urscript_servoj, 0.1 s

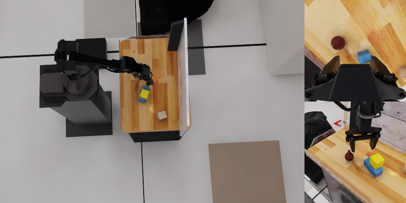R joints -3 1 33 2 53 -55, 269 -9 77, 0 -1 -100, 78 -62 1, 55. Camera 297 -381 1489, 0 19 -98, 100 -5 -1
servoj([-0.0561, 0.0163, 0.5706, 0.0321, 0.9295, -0.9642])
rq_move(4)

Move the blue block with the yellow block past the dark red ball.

servoj([-0.0925, 0.0325, 0.5359, 0.0501, 0.9523, -1.1248])
rq_move(0)
